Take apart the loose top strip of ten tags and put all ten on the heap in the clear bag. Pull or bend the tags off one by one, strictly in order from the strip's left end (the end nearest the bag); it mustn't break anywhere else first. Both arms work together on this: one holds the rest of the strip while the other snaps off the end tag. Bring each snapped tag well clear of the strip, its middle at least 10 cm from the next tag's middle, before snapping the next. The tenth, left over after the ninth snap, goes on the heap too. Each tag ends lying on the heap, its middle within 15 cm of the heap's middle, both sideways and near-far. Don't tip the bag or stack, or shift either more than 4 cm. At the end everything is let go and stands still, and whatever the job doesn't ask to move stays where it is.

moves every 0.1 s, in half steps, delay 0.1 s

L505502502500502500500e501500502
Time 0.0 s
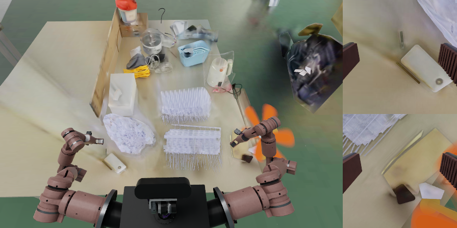C555 R603770388499594534574478564081e635742339 L383771382501595530600498504081e361746334

R497498503 L520504508497512499500e506498504
R497498503 L542510516497522497500e512498510
L564514523496530495500e516496513
L581520528495538493500e521494518
L596522531495544491500e527494522
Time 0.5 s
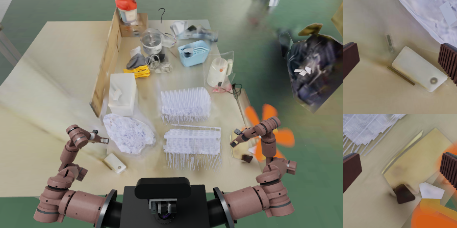C555 R603770388499594534574478564081e635742339 L395775387509596526598495483081e364745337

L612524532494548489500e530490525
L624524531495552487500e534488528
L632524528499554485500e537488527
L637524524500554483500e539488526
L637524520502554482500e542484527
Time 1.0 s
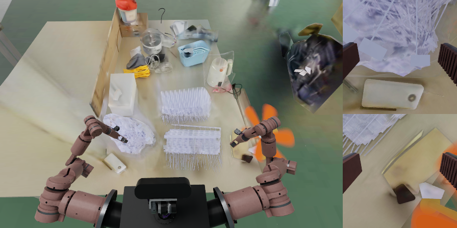C555 R603770388499594534574478564081e635742339 L428783396531594513578482440081e372743343

L637522518506552483500e542482527
L632522518508550482500e542480527
L625520516510546481500e544478527
L617518517513542483500e543476525
L606518516516538486500e542474523
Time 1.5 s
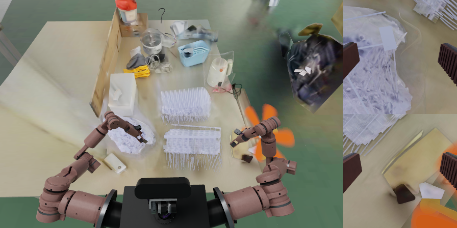C555 R603770388499594534574478564081e635742339 L463790401550586503540480411081e383738350

L594518519517532487500e542474521
L582518519517528489500e538474518
L570514521517524489500e536476517
L557512522516520492500e533478514
L544510522515516494500e529480511
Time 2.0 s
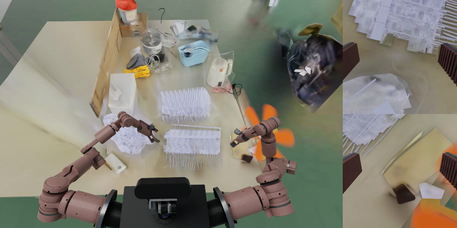C555 R603770388499594534574478564081e635742339 L483795407559581503515492401081e392733354

L534508517514512497500e522482509
L524504513510508498500e515488507
L514502508506506498500e510492505
L507498502e505496502
L502496499
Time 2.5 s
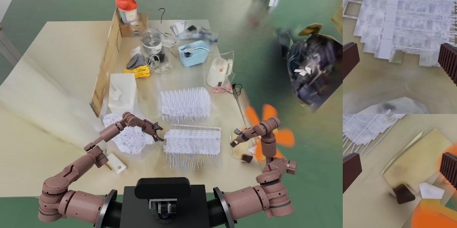C555 R603770388499594534574478564081e635742339 L488797410561579505508500400081e396730356

L502496499
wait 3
R497502503501502502500e496502499
R485506512500508506500e487508500
R472514523500514513500e473516501
R459520534499522520500e458524501
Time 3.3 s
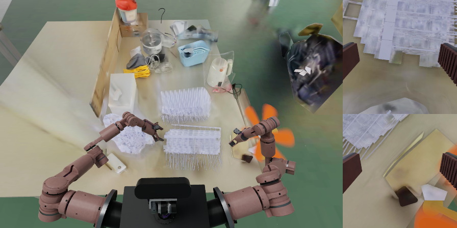C555 R600771391496594534578481560081e631744339 L488797410561579505508500400081e396730356

R449528540497528522500e445528501
R440536545496532523500e434530499
R434544547494534524500e423530498
R429550543493536522500e413530496
R422558537492536518500e405526492
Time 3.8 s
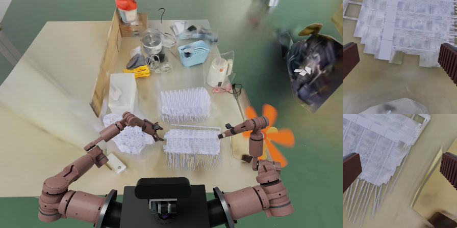C555 R585782403488593534595501532081e614751338 L488797410561579505508500400081e396730356

R417564530490534514500e400520490
R412566522489532510500e397512487
R409564512489526504500e395504485
R405560503490522502500e398498482
R405552496493518498500e403492478
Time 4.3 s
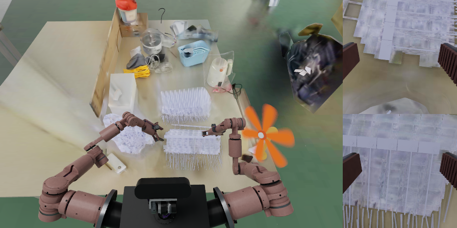C555 R563799409491595529600509503081e588754335 L488797410561579505508500400081e396730356

R407542491496512495500e408488476
R410530488500508494500e416484475
R418520485502504493500e425482476
R427512486502500493500e437480480
R441506490502500493500e450480484
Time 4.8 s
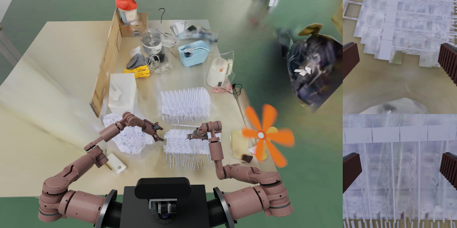C555 R542807407499596529600502495081e568752329 L488797410561579505508500400081e396730356

R455500493e464486488
R473498495502498499500e480492492
R490500497e493498494
hold
hold
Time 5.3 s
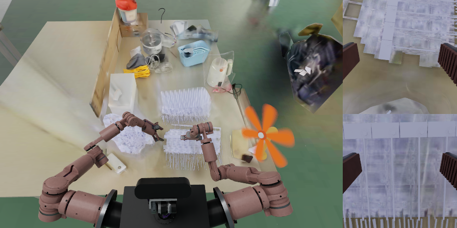C555 R536806406501595530600500495081e562749327 L488797410561579505508500400081e396730356

hold
hold
R498502501499500498460
R497502503500500500460
R496504501500500500460
R499504503500500500464
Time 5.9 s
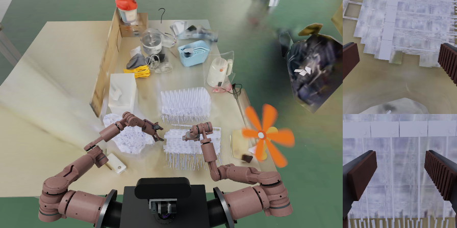C555 R536807406501595530600500496038e562749327 L488797410561579505508500400081e396730356

R499502503500500500480
R499504503500500500491
R498504501
R498504501
R497504503
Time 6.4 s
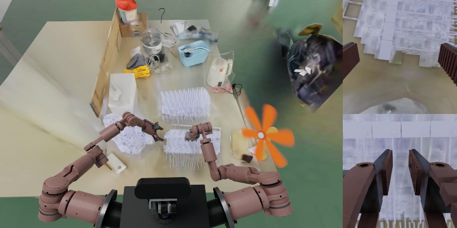C555 R535808406501595530600500496019e562749327 L488797410561579505508500400081e396730356

R499504503
R498502501
R496502501
R497504503e507500508
R497504503500498500500e509500507
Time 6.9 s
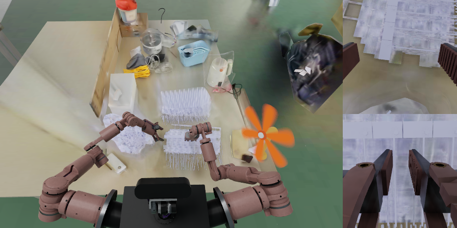C555 R534809407501595530600500496019e562749327 L488797410561579505508500400081e396730356

R501504502
R499502503
R499504503
R498504501
R497504503
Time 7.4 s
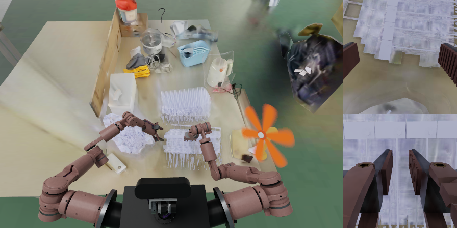C555 R534810407501595530600500497019e562749328 L488797410561579505508500400081e396730356

R497504503
hold
R498502501
R497504503
R497504503
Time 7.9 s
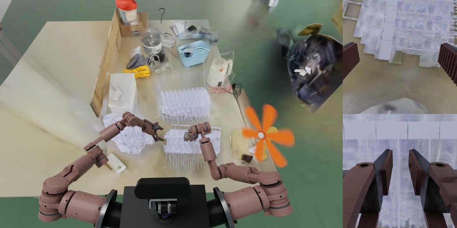C555 R533811407501595530600500497019e562749328 L488797410561579505508500400081e396730356

R498502501500498500500
R498504501
R500504500
R500504500
R500506500
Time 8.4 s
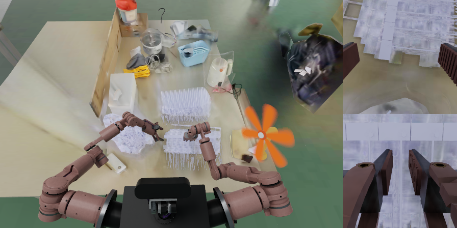C555 R533811408500595530600500498019e562748328 L488797410561579505508500400081e396730356

R500504500
R501504502
R501504502
R500504500
R500504500
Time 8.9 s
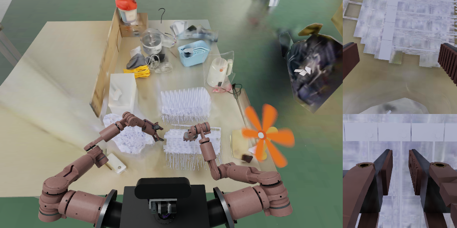C555 R533812408500595530600500498019e562749328 L488797410561579505508500400081e396730356

R500506500
R500506500
R500504500
R500500500
hold
